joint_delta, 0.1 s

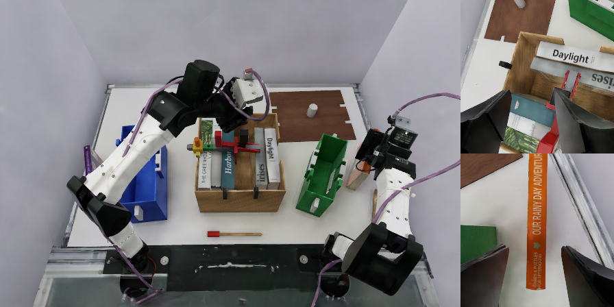R joints -27 66 52 -26 -2 -2, 291 -456 167, 68 -33 -65, -43 -90 1, 56. L joints -41 96 111 -46 20 30, 324 -24 347, 39 -78 -49, -92 -28 -28, 50. Camera -162 15 944, 51 -1 -86, -1 -100 0

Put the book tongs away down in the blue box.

R500500500500500500499 L517512519460571526501
